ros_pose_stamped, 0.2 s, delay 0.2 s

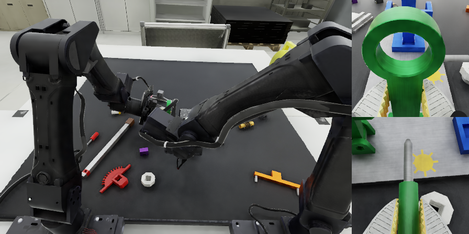R 246 5 78, 71 -5 -70, -6 -100 2, 14. L 356 63 90, 3 -96 -28, -100 -3 1, 22. Camera -155 38 522, 76 -1 -65, 2 -100 4
right_pose: {position: {x: 0.2464, y: 0.0051, z: 0.0785}, orientation: {x: 0.923, y: -0.025, z: 0.385, w: 0.019}}
right_gripper: {position: 0.0145}
left_pose: {position: {x: 0.3557, y: 0.0632, z: 0.0896}, orientation: {x: 0.577, y: -0.553, z: 0.429, w: 0.421}}
left_gripper: {position: 0.0218}

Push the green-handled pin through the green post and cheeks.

right_pose: {position: {x: 0.2409, y: 0.0457, z: 0.0480}, orientation: {x: 0.922, y: 0.003, z: 0.387, w: 0.005}}
right_gripper: {position: 0.0000}
left_pose: {position: {x: 0.3557, y: 0.0633, z: 0.0896}, orientation: {x: 0.578, y: -0.553, z: 0.429, w: 0.420}}
left_gripper: {position: 0.0000}
